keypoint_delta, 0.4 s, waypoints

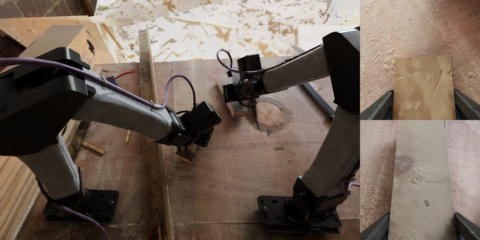R 206 521 511, -10 78 62, 99 -1 16, 55. L 53 516 331, 28 77 58, 89 1 -45, 58. Camera 562, -2 81 59, 100 2 0

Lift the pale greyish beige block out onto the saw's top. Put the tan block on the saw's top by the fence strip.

R498490507537493515457494502 L507505503466489533537490493
